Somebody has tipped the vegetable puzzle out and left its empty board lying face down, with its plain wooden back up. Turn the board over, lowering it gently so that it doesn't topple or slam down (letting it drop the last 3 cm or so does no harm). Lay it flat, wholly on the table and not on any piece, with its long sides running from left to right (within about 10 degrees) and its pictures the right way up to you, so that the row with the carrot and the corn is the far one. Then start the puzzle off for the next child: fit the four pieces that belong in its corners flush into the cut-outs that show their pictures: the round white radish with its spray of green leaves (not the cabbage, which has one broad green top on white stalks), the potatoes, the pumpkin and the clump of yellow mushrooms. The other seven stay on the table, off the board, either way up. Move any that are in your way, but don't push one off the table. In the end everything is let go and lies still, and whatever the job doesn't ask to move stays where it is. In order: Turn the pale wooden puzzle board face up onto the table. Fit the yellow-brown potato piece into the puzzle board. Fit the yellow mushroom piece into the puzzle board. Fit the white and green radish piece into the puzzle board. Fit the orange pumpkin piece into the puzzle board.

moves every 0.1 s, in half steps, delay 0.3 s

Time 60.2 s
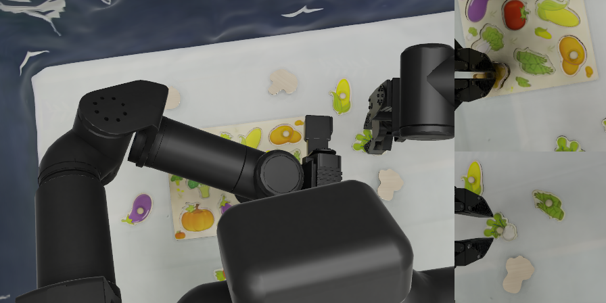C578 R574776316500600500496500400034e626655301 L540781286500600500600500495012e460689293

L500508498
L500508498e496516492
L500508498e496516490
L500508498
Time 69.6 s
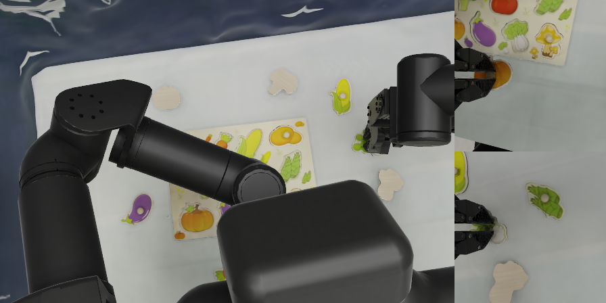C578 R576785316500600501496501400012e624660301 L520775262500600500529499404012e452686294

L453496524502520500490e461498488
L443496523500526500490e453494486
L453498518498520500490
L453496520500522500490
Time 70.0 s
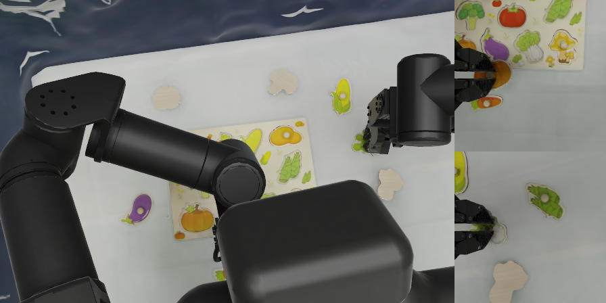C578 R576785316500600501496501400012e624660301 L510775267500600500513500401012e445682293

L447498526500524500490
L453496520500520500490e462460496
L463500512500518498490e472448505
L461504516502518500490
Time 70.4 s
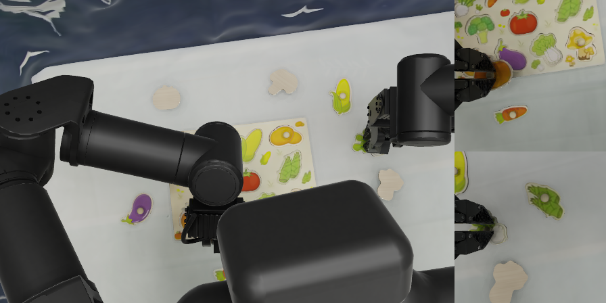C578 R576785316500600501496501400012e624660301 L498775272500600500496500400012e437680291

L465506510500514502490
L476504505500512500490e492452508
L484502503500506500490e501454512
L488506503
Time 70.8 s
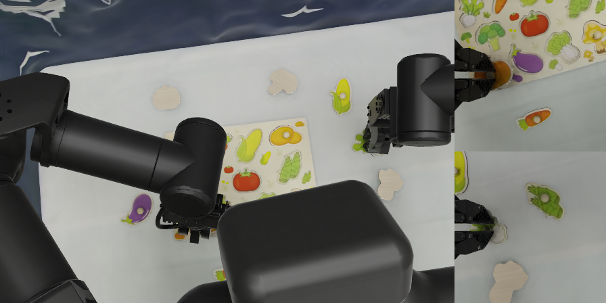C578 R576785316500600501496501400012e624660301 L491776276500600500483500401012e430673290

L496512502
L498514500
L498514496
L498516496e508492506
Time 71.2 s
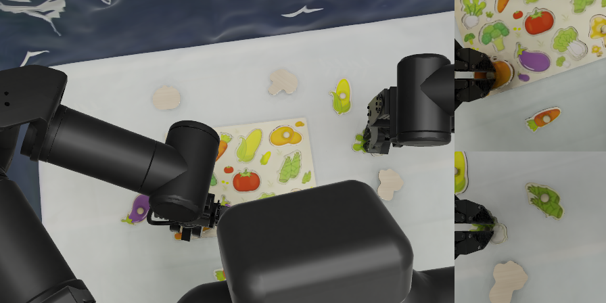C578 R576785316500600501496501400012e624660301 L488777277500600500479500402012e430668291

L498514496e508490506
L496506502
hold
hold
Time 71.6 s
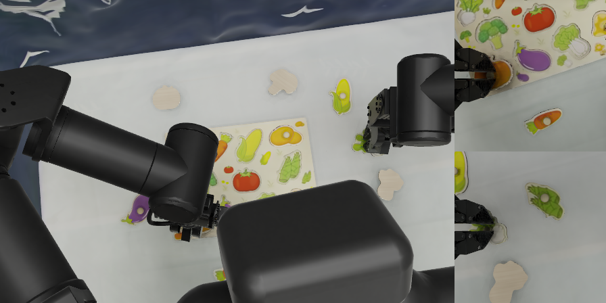C578 R576785316500600501496501400012e624660301 L487780276500600500479500402012e431668292

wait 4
L498502502500502500490
L496506506500504500490
L498506502
L498506500
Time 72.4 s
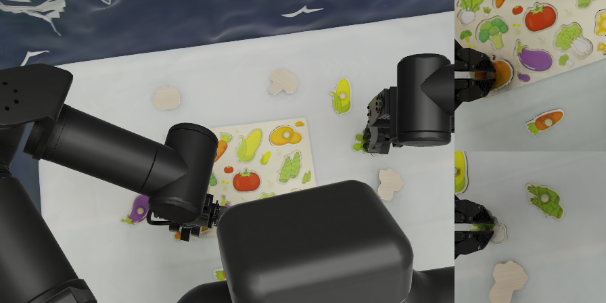C578 R576785316500600501496501400012e624660301 L487781277500600500479500402012e431667292

L500506498
L500508496
L500508494
L500508494
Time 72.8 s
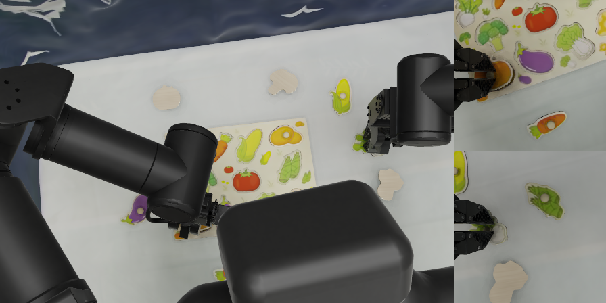C578 R576785316500600501496501400012e624660301 L487782278500600501477501403012e432667292

L500508496
L500508496
L500506494
L500502494
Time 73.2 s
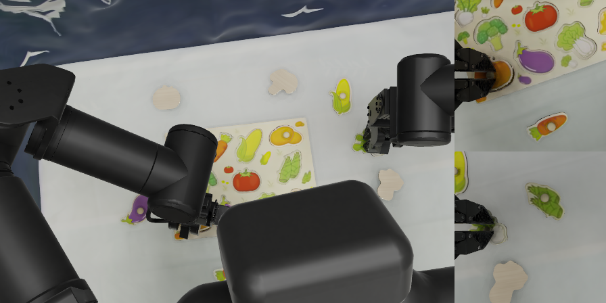C578 R576785316500600501496501400012e624660301 L487783278500600501477501403012e432667292

L500502494
L500502494
L500502494
L500502494
L500502494
L500502494
L500502494
L500502494
L500502494
L500502494
L500502494
L500502492
L500502490
L501502486
L501502484
L501502484
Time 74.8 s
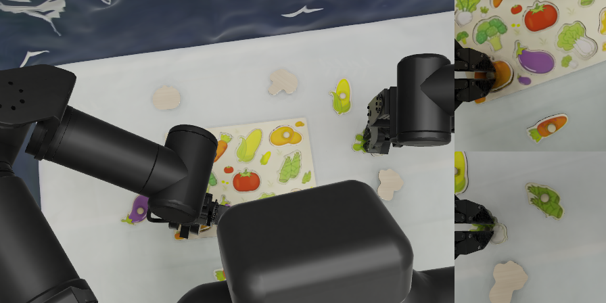C578 R576785316500600501496501400012e624660301 L487784278500600501477501403012e432668292

L501502484
L501502484
L501502486
L501502486
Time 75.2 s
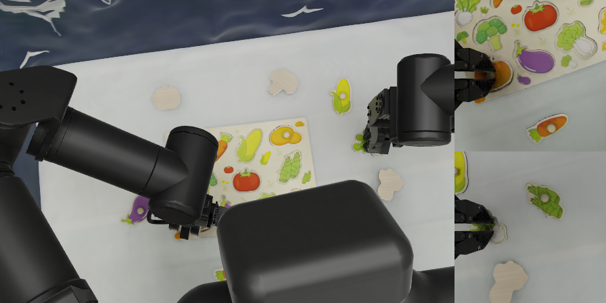C578 R576785316500600501496501400012e624660301 L487784278500600502477502403012e432668292

L499502486
L499502486
L501502486
L499502486
L499502486
L499500488
L499500488
L499502488
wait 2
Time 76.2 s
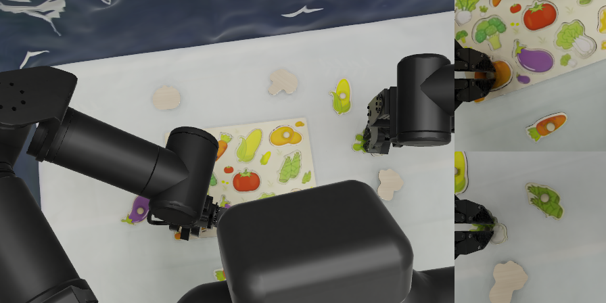C578 R576785316500600501496501400012e624660301 L487784277500600501477501403012e432669292

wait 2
R496472500
R494446500 L502502502
R466446502500512500490
R442460501502526500490 L500502500
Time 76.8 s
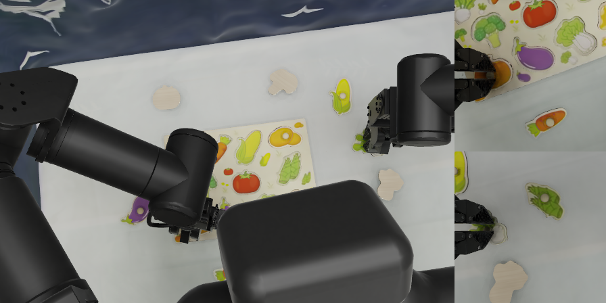C578 R576784316500600500496500400012e624660301 L487784276500600500477500403012e432669292

R450478504502516502490
R448494500500516502490 L502502502500500500515
R438500497500526500490 L502500502500500500515
R434502497500524500490 L500500500500500500512
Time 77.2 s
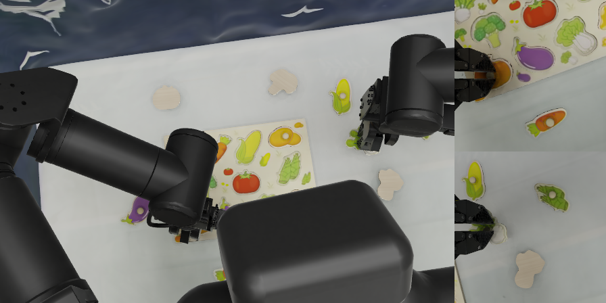C578 R570775316500600501485501401012e622658303 L487784276500600500477500403012e432669292

R436502497500524500490 L500480500500500500505
R428502497500526502490 L500462500
R436502497500522502490 L502460508
R438502497498524500490 L481460519
